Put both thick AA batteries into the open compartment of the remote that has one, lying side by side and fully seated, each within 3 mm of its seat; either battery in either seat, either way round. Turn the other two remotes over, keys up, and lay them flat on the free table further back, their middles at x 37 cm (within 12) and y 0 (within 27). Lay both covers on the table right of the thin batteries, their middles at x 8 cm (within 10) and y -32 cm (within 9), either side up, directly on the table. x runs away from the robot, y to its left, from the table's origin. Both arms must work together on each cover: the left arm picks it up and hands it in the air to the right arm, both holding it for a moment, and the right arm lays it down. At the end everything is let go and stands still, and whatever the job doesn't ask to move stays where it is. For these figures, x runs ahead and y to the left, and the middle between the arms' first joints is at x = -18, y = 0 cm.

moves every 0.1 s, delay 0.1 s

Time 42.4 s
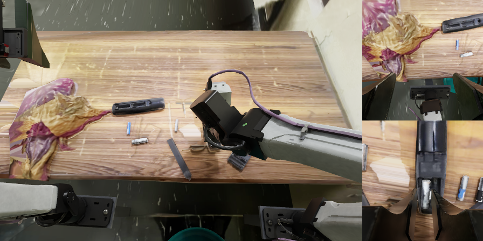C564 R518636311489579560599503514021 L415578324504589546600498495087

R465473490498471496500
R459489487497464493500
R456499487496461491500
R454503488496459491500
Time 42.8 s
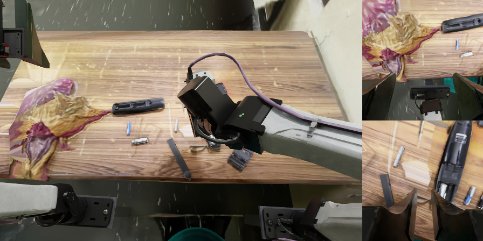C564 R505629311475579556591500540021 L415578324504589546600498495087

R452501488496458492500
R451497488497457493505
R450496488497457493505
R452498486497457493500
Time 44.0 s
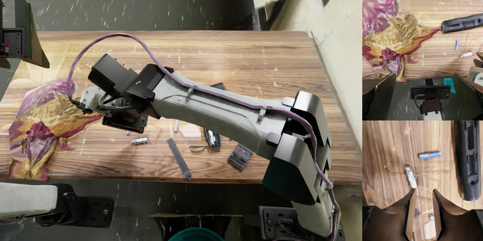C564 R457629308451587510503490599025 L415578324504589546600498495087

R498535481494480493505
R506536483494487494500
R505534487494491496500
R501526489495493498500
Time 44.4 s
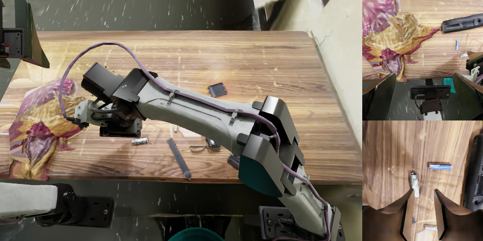C564 R457636306456590502490492599029 L415578324504589546600498495087

R498518491495495500500
R497511492496495501500
R497509492496495501500
R498509492496496501500
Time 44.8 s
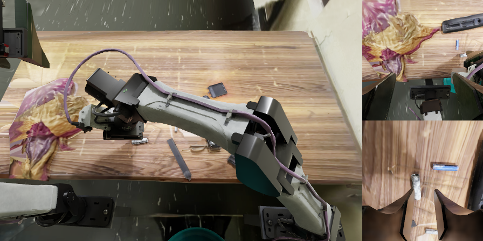C564 R457638306456590501489493599029 L415578324504589546600498495087

R499509492496496501500
R499509492496496500500
R499507492496496501500
R498506492496496501500
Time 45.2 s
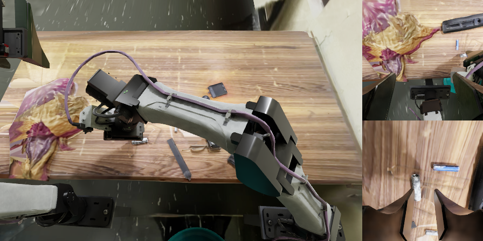C564 R457639305456590501488493599029 L415578324504589546600498495087

R498506492496496501500
R498506492496496501500
R498506492496496501500
R498507493497497500509
R498507494499499498509
R497510492498498498506
R497512490498497497500
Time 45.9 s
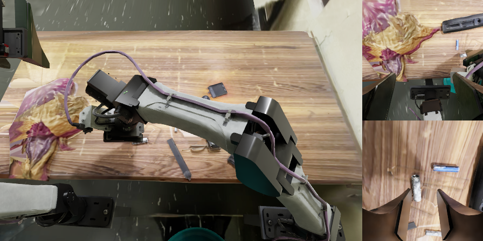C564 R457639305456590501488493599038 L415578324504589546600498495087

R497514490498497497500
R498514492498498497500
R501514497498499497500
R503515500497500497500
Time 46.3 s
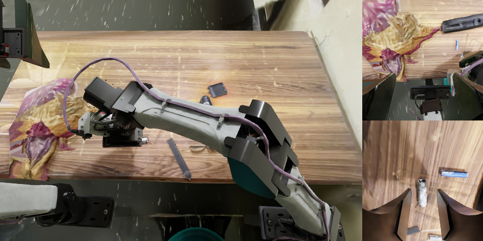C564 R456643302458591500486494599038 L415578324504589546600498495087

R504516502497500497500
R504515502497500497500
R503513502498500497500
R503512501498500498500
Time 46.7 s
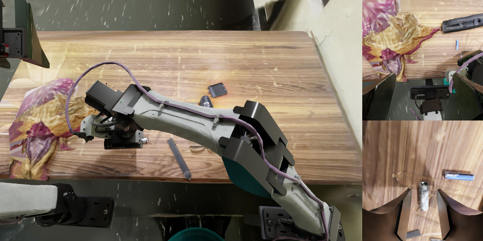C564 R457646302460592498486496599038 L415578324504589546600498495087

R503513501498500498500
R503513501497500498500
R503514501497500497500
R503513501498500497500
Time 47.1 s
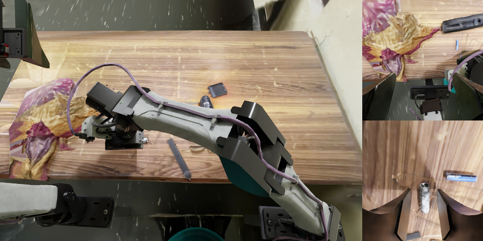C564 R457648302461592498486496599038 L415578324504589546600498495087

R503509502
R503509501498500498462
R503509501498500498462
R503508501498500498480
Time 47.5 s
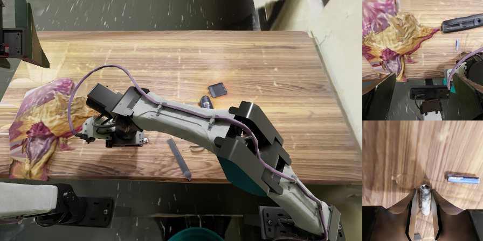C564 R457648302462592498486496599013 L415578324504589546600498495087

R503508501498500498488
R503508501498500499488
R503508501498500498488
R503508501
R503508501
R503508501
R503508501
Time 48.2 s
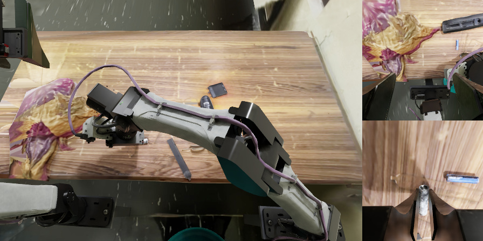C564 R457648302462592498486496599013 L415578324504589546600498495087

R503508500
R504508500
R505508500
R505508500
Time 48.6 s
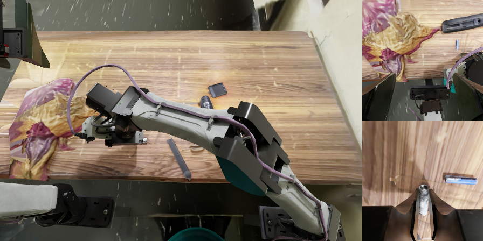C564 R456648303461592498486496599013 L415578324504589546600498495087

R507495499
R508481497
R511463496499500499490
R511445495
R516435496501505503490
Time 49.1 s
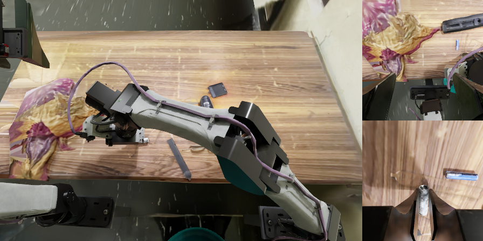C564 R458646302465593497486498599013 L415578324504589546600498495087

R522426498502510506490
R535434503504520508490
R544443509505529510490
R546458514506535512490
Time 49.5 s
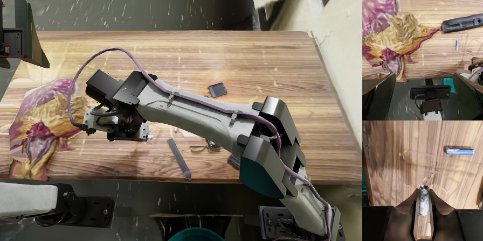C564 R469635301465594500500500600013 L415578324504589546600498495087

R538467521509538515490
R534471523510540516490
R532471524511540517490
R532468525512541518490
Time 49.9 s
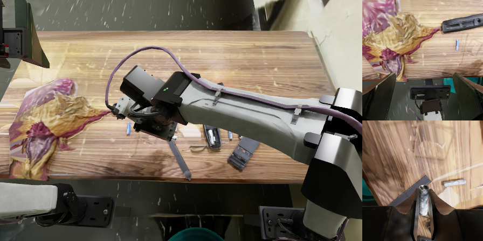C564 R483634304466593514531497595013 L415578324504589546600498495087

R534467525513541518490
R535468525513541518490
R536470525513541518490
R538472524513541517490
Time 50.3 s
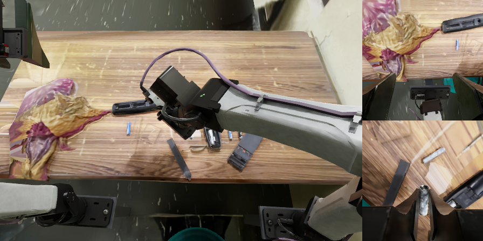C564 R499633309470589535568495573013 L415578324504589546600498495087

R539473524513541516490
R540473523513541516490
R541474523513542516490
R540478521513539515490
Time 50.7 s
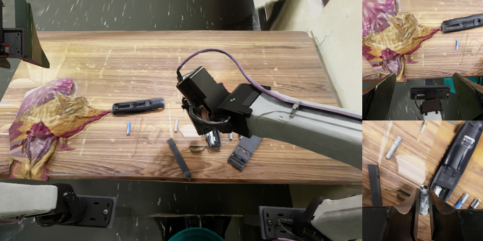C564 R513633313481585549591497541013 L415578324504589546600498495087

R537482518513537514490
R523493510512526512490
R511502503511518510490
R501504501510510508490
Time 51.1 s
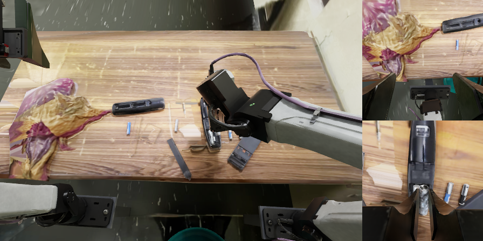C564 R523636315492582556599499516013 L415578324504589546600498495087

R496502502510507508490
R493493506510504508490
R493489506509503507490
R494486506509502506490
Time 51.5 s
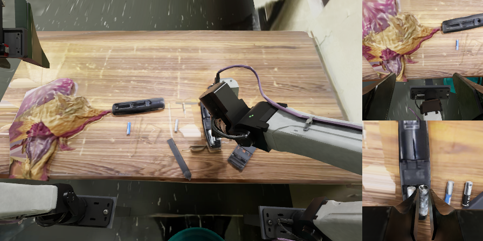C564 R524641314493581558600502509013 L415578324504589546600498495087

R495486505508502505490
R496487503507501504490
R496487503507501504490
R496487503507501504490
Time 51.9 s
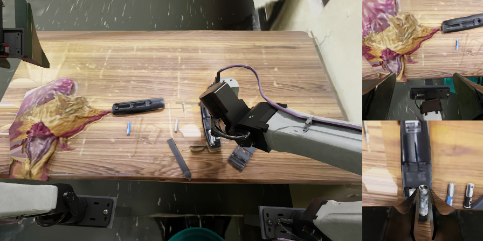C564 R524640315493580559600503509013 L415578324504589546600498495087

R496487503507501504490
R497487502507501503490
R497488502506501503490
R497487502506501503490
R497487503506501504490
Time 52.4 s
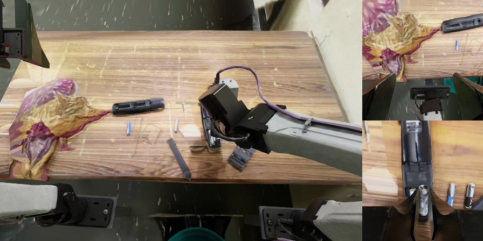C564 R524641315493580560600502509013 L415578324504589546600498495087

R497487503506501504490
R497487503505501504490
R497487502505501504490
R497486502505501504490
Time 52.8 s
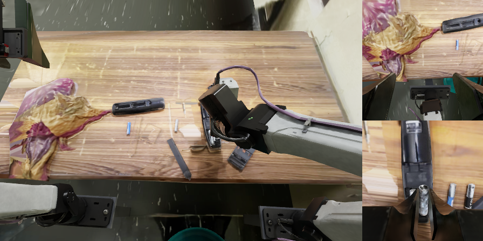C564 R524641315493579560600503508013 L415578324504589546600498495087

R497486502505501503490
R497487502505501503490
R498486502505501503490
R498486503505501503490
R498487503505500503490
R498487503505500503490
R498487502505500503490
R498487502505500503490
R498487503505500503490
R498492499503499502490
R498497496501498501490
R498500493
R498502492500497500490
R498502491
R496499492500497501490
R497500491500497500490
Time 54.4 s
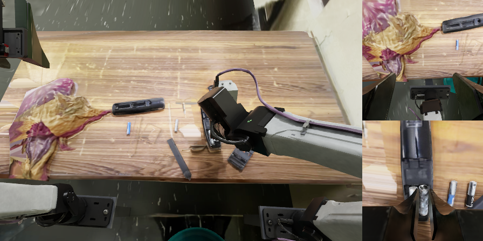C564 R524642313493580559600502509013 L415578324504589546600498495087

R497501491500497500490
R498502490500497500490
R499503490499497500490
R499501493
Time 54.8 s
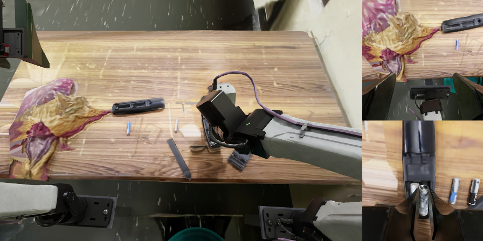C564 R523643312493581559599501511013 L415578324504589546600498495087

R499500494
R499500494
R499500494
R499500494
R499500494
R500500494
R500500494
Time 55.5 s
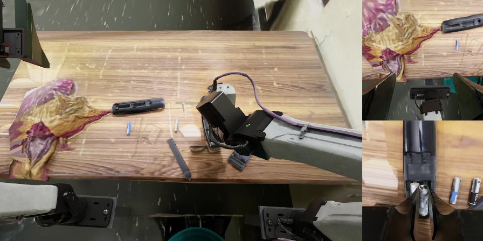C564 R523643311492580559599501512013 L415578324504589546600498495087

R501500496
R500500497
R500500497
R500500497
R500500497
R500500497
R500500497
R501500497
R501500498
hold
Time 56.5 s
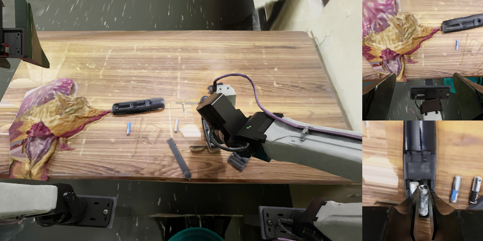C564 R523643310491581559599501513013 L415578324504589546600498495087

hold
R500498500
R501498501
R501498501
hold
R501498501
R501498501
R500498501500500500514
R500498501500500500507
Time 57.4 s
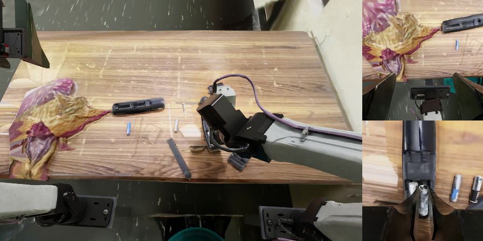C564 R523644310491581558599501513014 L415578324504589546600498495087

R500499501500500500506
R499498502
R499487502
R500476502
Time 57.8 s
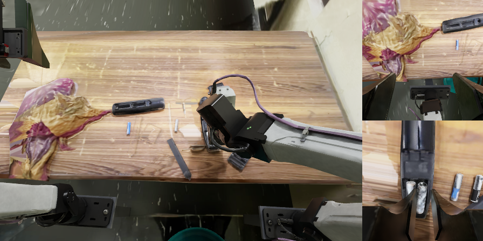C564 R523644309491581558599502514021 L415578324504589546600498495087

R504461504500503502500
R506447508501507503500
R519453512500516505511
R534467512498525506511
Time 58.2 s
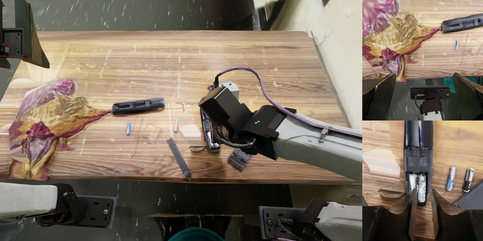C564 R524635308491582556599502513022 L415578324504589546600498495087

R548485510494532506518
R550491508493535507511
R547490509494536508517
R545489509496536509511
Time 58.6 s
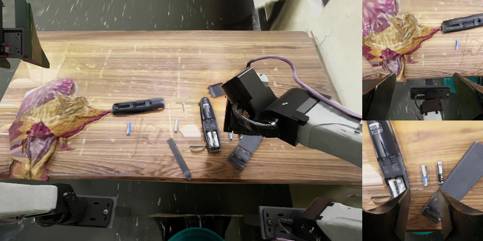C564 R540631311505586550598505480045 L415578324504589546600498495087

R545488510496536510517
R544486511497536510511
R538491511498532509513
R531496511499528508507
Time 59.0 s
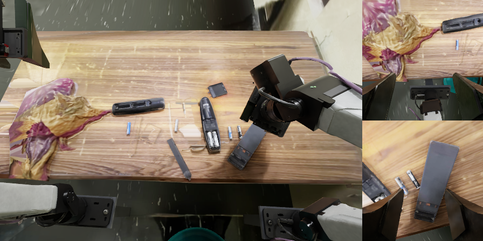C564 R556631312516590541584509447064 L415578324504589546600498495087

R519508509500519506505
R510518509501513504500
R504524506501508502500
R502526508502506501500
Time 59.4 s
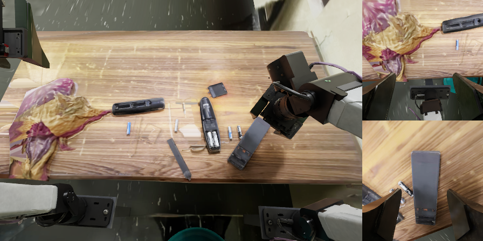C564 R560635311518592535577510437068 L415578324504589546600498495087

R501516513503505501500
R500507515505505502500
R500502515505505502500
R501501513504505501500
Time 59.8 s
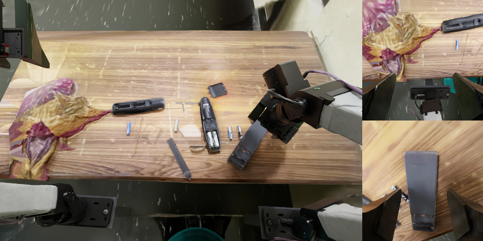C564 R560638311517592535576510436068 L415578324504589546600498495087

R502502511503504501500
R502502510503504501500
R502502511503504501500
R503502510503504500500
R503502510503504500500
R503502510503504500500
R503502510503504500500
R503502510503504500500
R503502510503504500500
R503502508502504500500
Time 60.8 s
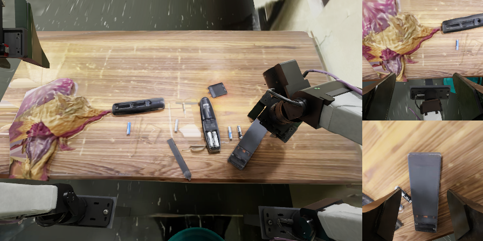C564 R560638313517591537576512436068 L415578324504589546600498495087

R503502506501504500500
R503501504
R503500503
R502499503
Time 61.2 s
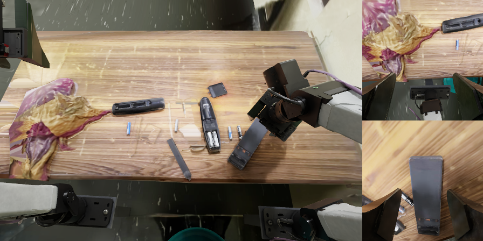C564 R560639314517591537574513434068 L415578324504589546600498495087

R502499502
R502499502
R502499502
R502499502
R502499502
R502499502
R502499502
R501499502
R501499502
R501499502
R501498502
R501498502
R500502501500500499500
R499505499498499500500
R498508498
R497508498497498499500
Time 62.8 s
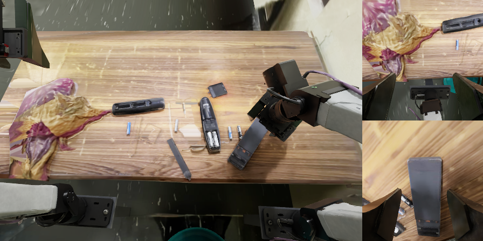C564 R561640314518592535573512433068 L415578324504589546600498495087

R496511496496498499500
R495515493494497498500
R493516492493496498500
R493516491493496498500
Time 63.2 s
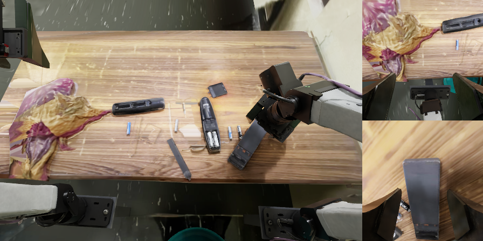C564 R561645313519593530574507433068 L415578324504589546600498495087

R491516491493495498500
R490515490493495498500
R492510493496495499500
R493508494497496500500
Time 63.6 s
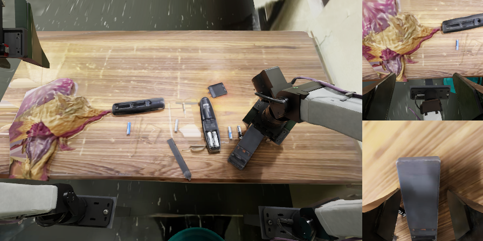C564 R560648311521594526575501434069 L415578324504589546600498495087

R493508494496497500500
R493508494496497500500
R493508494496497501460
R493507494496497501460
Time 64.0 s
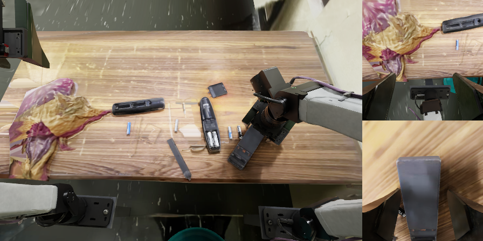C564 R560648311522594526576500435062 L415578324504589546600498495087

R492506495497497502460
R490506494497497502460
R492506494497498502460
R492506494497498502460
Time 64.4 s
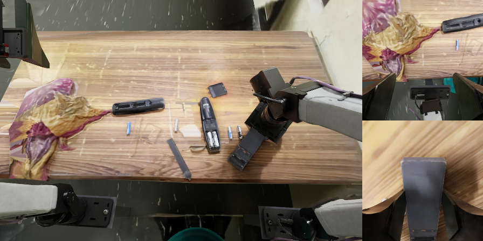C564 R560648311523594526576500435051 L415578324504589546600498495087

R492491496498498503490
R491475497500498503490
R490454499501497505490 L509503503499501495500
R489433502502497506490 L519506507499501490500
R480433511506494515490 L535511513498501481500
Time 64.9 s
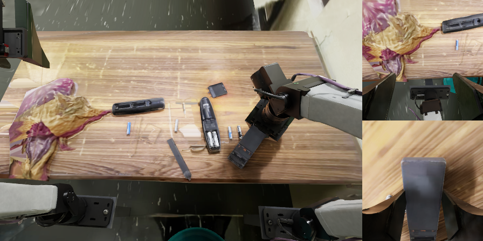C564 R559643312521594527576501435051 L416578324505589546600497495087

R473445516508492522490 L549517519497502473500
R466463518508488528490 L559521525496502466500
R461470525510486531490 L565522528496502463500
R453466535515484534490 L568519530497502461500
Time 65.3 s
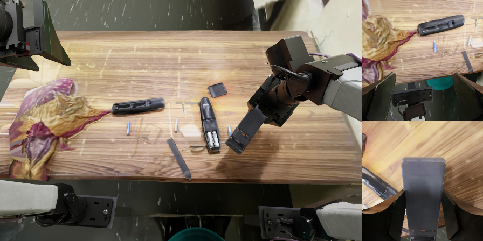C564 R553629319501594535575522438051 L430584329529586542595471494087

R448461545520483537490 L570516530498502459500
R445459550522483538490 L571513531499502459500
R445459552523483539490 L571512532499502458500
R444458552524483539490 L571510532499502458500
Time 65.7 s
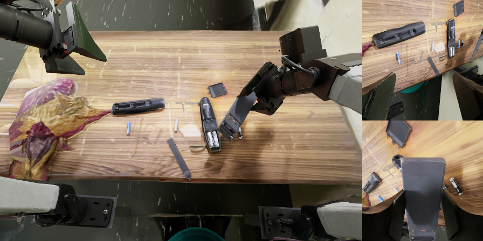C564 R542625331469584545568553449051 L449592336558572537579439496087

R444454551525483540490 L570508533500502458500
R444452549525483541490 L569506533500502458500
R445450547525483541490 L569503533501502457500
R445449545526483541490 L568500533502503457500
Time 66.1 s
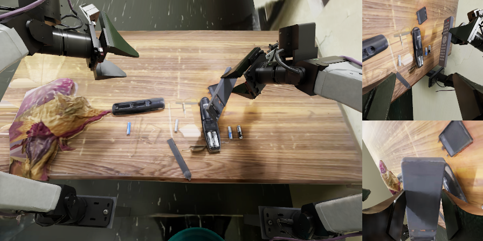C564 R530621345441560553550580465051 L469601343580548535551414501087

R445445543526483541490 L567497532502503457500
R447442540527483541490 L562495529504503459500
R449437538529483540490 L560496524504503461500
R454446526527485532490 L552502515504503467500
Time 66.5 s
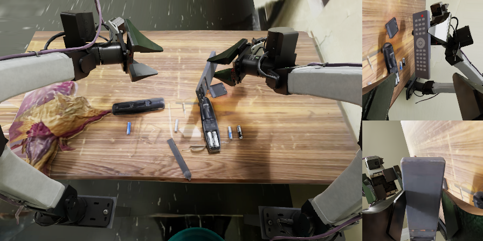C564 R518619361422529556520596479051 L485607352591523534523403504087

R459458513524486525490 L545507508504503474500
R468469500519489516490 L532506501505502481500
R475478496516491511490 L519502500506500488500
R482479494513492507490 L507493501507498492500
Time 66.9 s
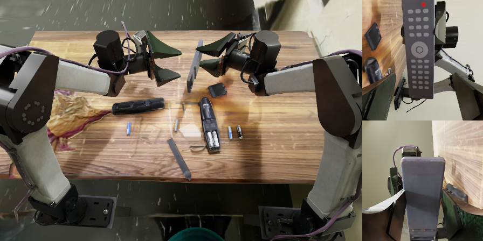C564 R510617366416509554504599490051 L498613353595506530505400505087

R486477494512493505490 L502493502506498495500
R489477494511493504490 L500498502504498497500
R489477494510493503490 L500503501
R489479494509494503490 L500505501
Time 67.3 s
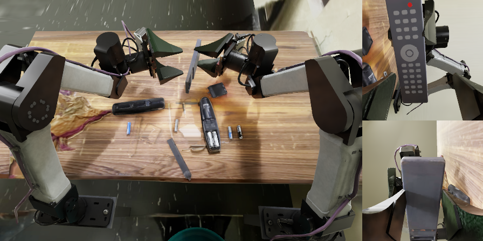C564 R510617367416505554502600493051 L498610353595501531501400499087

R489481494508494503490 L500506501
R489481494508494503490 L500507501
R489482494508494503490 L500507501
R489482494508494502490 L500507501
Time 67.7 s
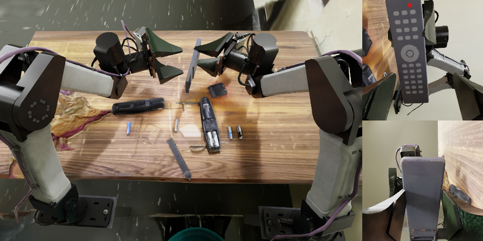C564 R509616367416505554501600493051 L498610353595500531501400499087

R489483494508494502490 L501505501
R489483494508494502490
R489483493508494502490
R489483494508494502490
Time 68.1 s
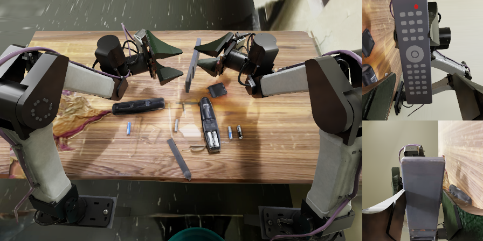C564 R509616367416505554501600494051 L498611354595500532501400500087

R489483493508494502490
R489483494508494502490
R489483494508494502490
R489483494508494502490
R489483494508494502490
R489483494508494502490
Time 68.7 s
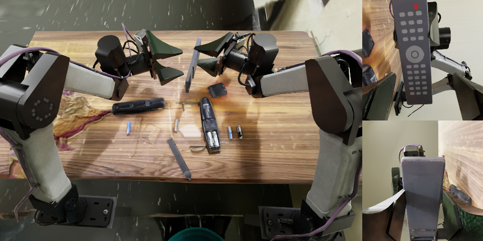C564 R509616367416504553501600494051 L498611353595500532501400499087

R490485494508495502490
R493490495505496501490
R497496497502498501490
hold
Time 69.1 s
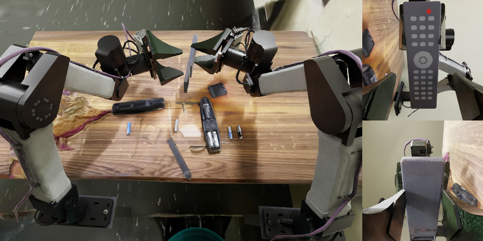C564 R507612365413500550500600500051 L498611353595500532501400499087

hold
hold
hold
hold
